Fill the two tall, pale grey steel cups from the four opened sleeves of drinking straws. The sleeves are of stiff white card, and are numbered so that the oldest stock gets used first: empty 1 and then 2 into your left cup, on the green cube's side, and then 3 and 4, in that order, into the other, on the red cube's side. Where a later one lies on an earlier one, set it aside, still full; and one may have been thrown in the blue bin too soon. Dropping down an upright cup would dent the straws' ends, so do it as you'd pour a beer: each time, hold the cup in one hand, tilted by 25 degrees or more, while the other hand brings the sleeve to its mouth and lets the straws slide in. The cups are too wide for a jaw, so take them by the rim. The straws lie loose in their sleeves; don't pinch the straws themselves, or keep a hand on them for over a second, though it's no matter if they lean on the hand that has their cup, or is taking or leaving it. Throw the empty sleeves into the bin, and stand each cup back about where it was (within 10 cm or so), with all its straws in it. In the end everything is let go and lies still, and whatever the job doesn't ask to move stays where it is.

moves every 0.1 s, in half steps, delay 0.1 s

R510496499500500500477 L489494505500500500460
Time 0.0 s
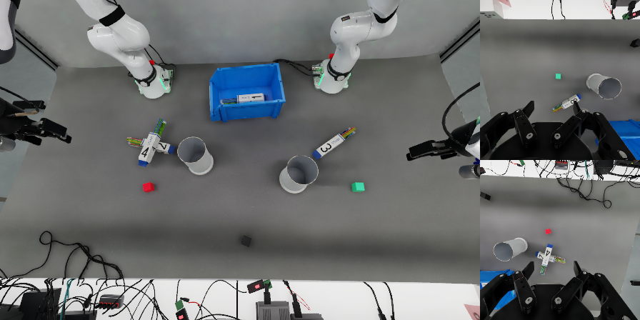C570 R359625312500600501400500496089e362566431 L631633300502600506400502499089e628569415

R521492496500500500477 L476488510500500500460
R551516498500500500477 L433492529506492500460
R576542501500500500494 L393496548510484502474
R580590514 L360522563520468503489
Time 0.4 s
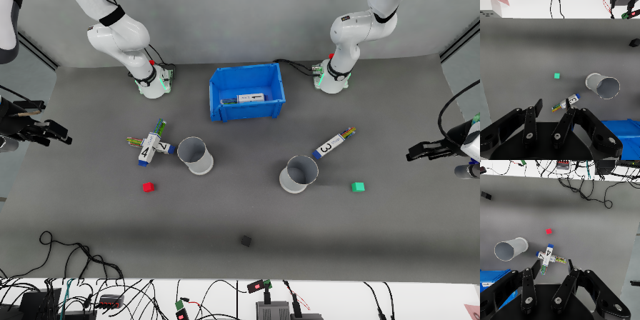C570 R363626312500600502400500495066e363566431 L625634301502600508400502496048e627570415

R570632527500504500500 L346546571528456506500
R547658546499510499500 L352576571538444510500
R529666561497514500500 L362600564542434515500
R519660577497520500500 L372618549546428519500
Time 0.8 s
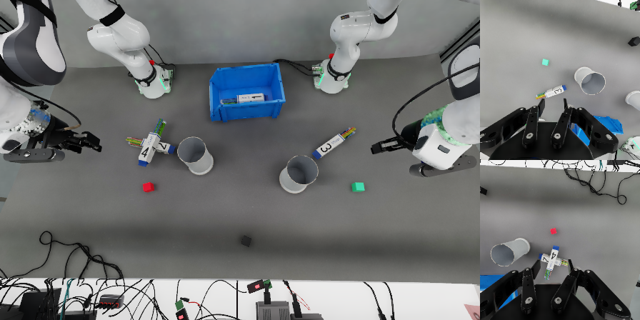C570 R372649314499600503400500497066e364566432 L601642312494597523404501472047e624571413

R517652587496524499500 L376628542548424523500
R518646591494526500500 L378630538543426528500
R520644592494528500500 L379630534539426529500
R521644594494528500500 L385628531534434529500
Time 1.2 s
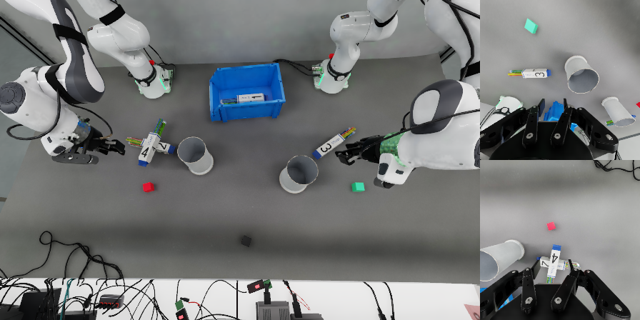C570 R374674324499600503400499509066e364565434 L582662317470587538421500439047e623575406

R523642592494528500500 L392622532528438526500
R523638587494524500500 L419594526519454520500
R523636581494520500500 L443566519513468513500
R519604560496514499500 L467530512507482507500
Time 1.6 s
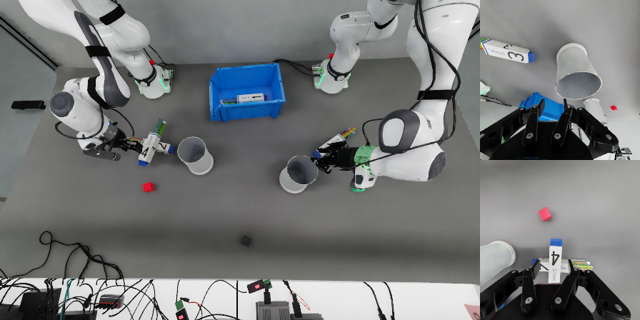C570 R377697337500600502402499521066e365565434 L569680321451578539438501421047e623577402

R515578538496510499500 L482504504503488503500
R510542516497506500500 L489492500500492503500
R510516502 L490490498499494501500
R510502496 L492490500499494501500
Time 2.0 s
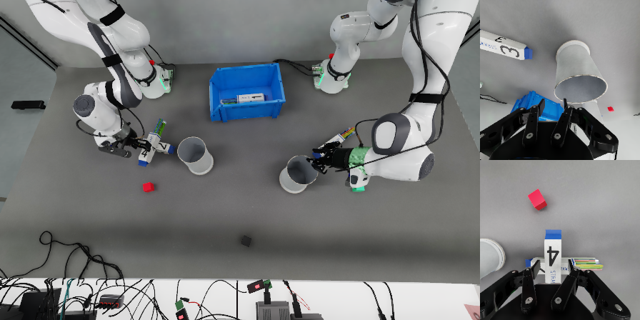C570 R378707342500600502403499524066e365566432 L568682322449577539440501420047e623578402

R509496494 L492490500
R509496494 L493490501
R507496496 L496492504
R507496496 L500494506
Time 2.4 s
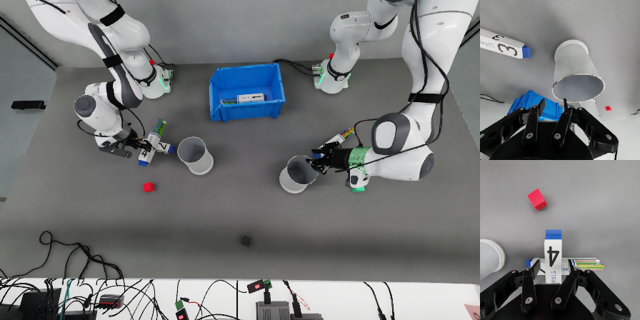C570 R378707342500600501403499525066e365566432 L566681321448577538442501418047e623577402

R504498499 L503496506
L501498504
L501500501
hold
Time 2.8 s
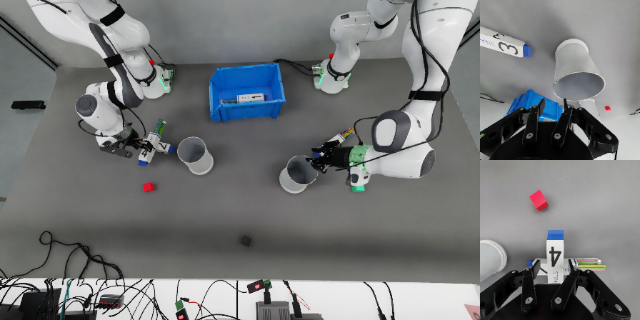C570 R379707341500600501403500525066e366566432 L567681322448577537443500418047e623577403

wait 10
R497508500
R497516500
R497540500
R497566500
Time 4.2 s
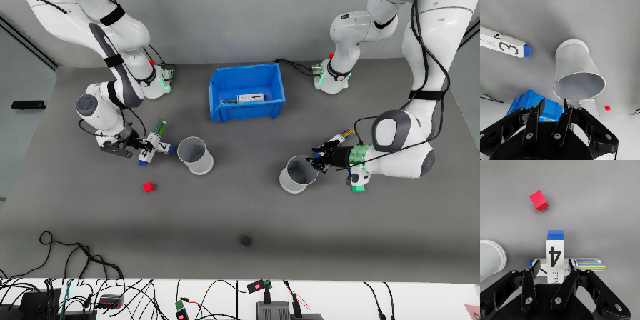C570 R379708342500600500403500525066e366566430 L567681322448577537443500418047e623576404

R499574499
R497578497
R497558494
R499540493
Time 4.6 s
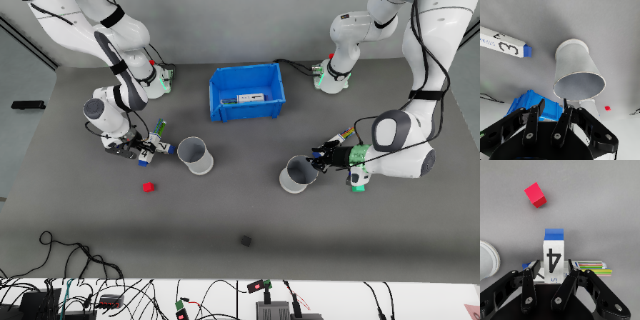C570 R379716343500600500403500525066e366567426 L567681322448577537443500418047e623576404

R497522491
R499510490
R497506489500502500460
R497504489500502500460
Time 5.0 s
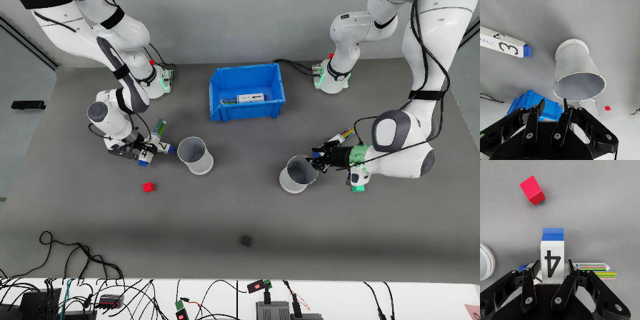C570 R379718343500600500403500525057e366568423 L567681322448577537443501418047e623577403

R499498490501500499460
R500490492501500499460
R509458494503500500460
R518428496503500500460
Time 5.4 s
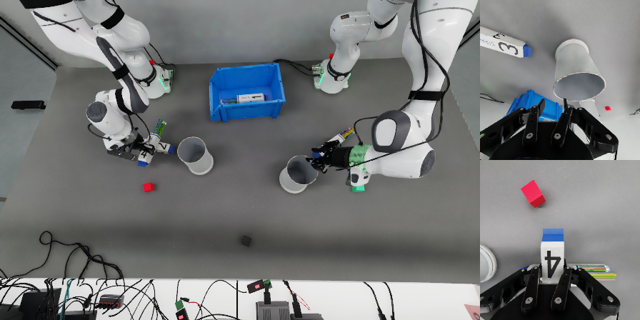C570 R379717341500600499403500526042e366568424 L567681322448577537443500418047e623577403

R550388497503500500460
R582358498
R617344506
R637346512
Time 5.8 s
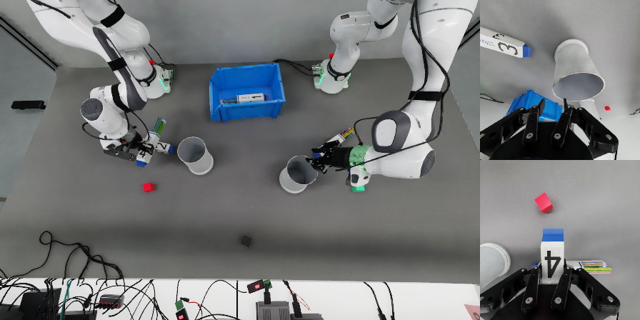C570 R390700338499600500403499526042e367566432 L567681322448577537443500418047e623577403

R650362519501496499490
R655380522503494497490
R664404525504480496490
R671422527506468494490
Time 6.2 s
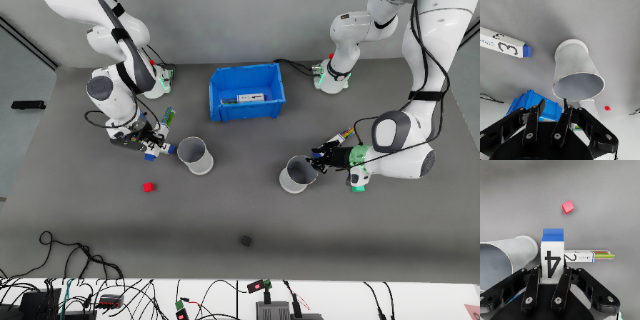C570 R412682339498600497402498520042e369564439 L567681322448577537443500418047e623577403

R679446532507450496490
R685464535509438494490
R690492535510422496490
R689512534511412497490
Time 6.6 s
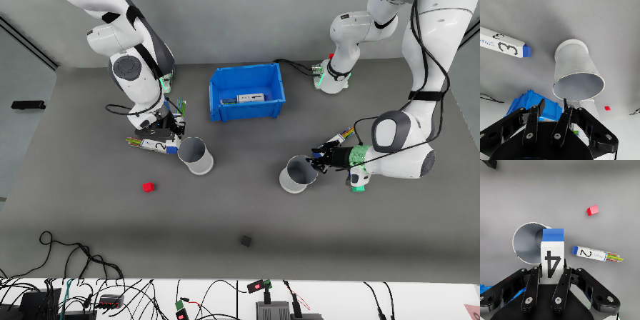C570 R438676344499600496401499490042e374566436 L567681322448577537443500418047e623577403

R686536531511406500490
R682552530510402502490
R678568528508402503490
R675578528507400502490
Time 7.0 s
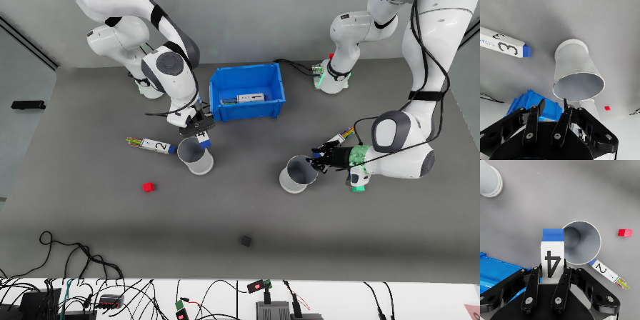C570 R463683349499600498416498445042e383570426 L567681322448577537443500418047e623577403

R672588525508404500490
R668596524507406499490
R664608522507414499490
R660616521506418497490
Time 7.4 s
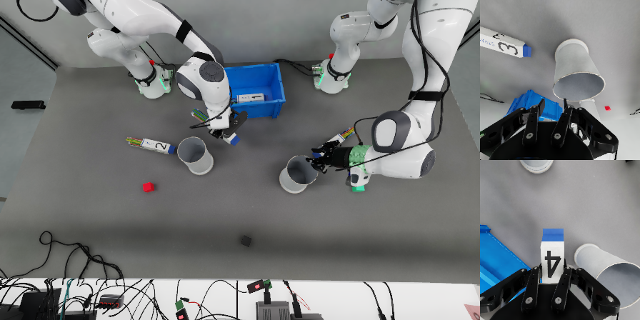C570 R483695353498600498445497417042e393579415 L567681322448577537443500418047e623577403

R651626518506434497490
R641634516506448497490
R613630510506466497490
R588624504504480499490
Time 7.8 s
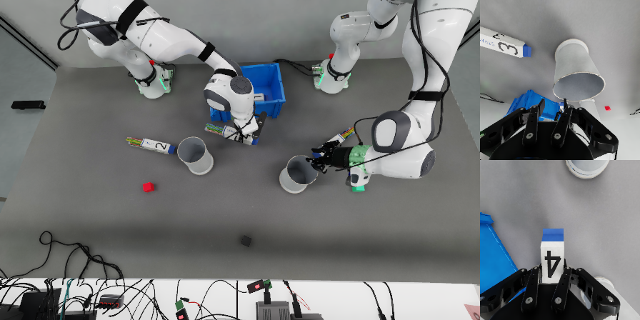C570 R502714356499600499469498405042e405592405 L567681322448577537443500418047e623577403

R557596498504488499490
R535568496501492499490
R524534496501492499490
R517510497500494497490
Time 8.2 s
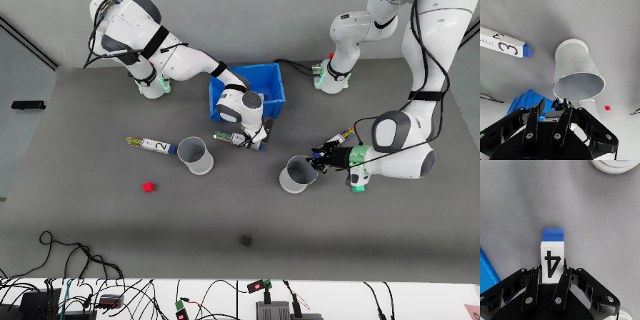C570 R507729356499600500472499404042e412603400 L567681322448577537443500418047e623577403

R514496500501494499524
R511498503501494499524
R511490506501494499524
R511484506501494499519
